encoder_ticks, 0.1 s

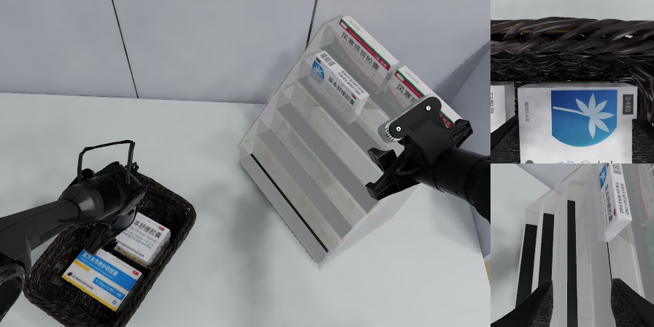R joints 3 67 -68 17 50 -43, 338 -241 343, 68 27 -68, 54 -81 22, 43. L joints -28 105 -59 21 49 -100, 314 210 79, 14 22 -97, 87 -49 1, 72. Camera -20 -7 897, 50 -3 -86, 1 -100 4
2080,2816,1273,2240,2612,1561,43,1724,3245,1371,2286,2601,907,72

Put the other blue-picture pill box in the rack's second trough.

2080,2816,1273,2240,2612,1561,44,1722,3210,1341,2269,2662,932,70
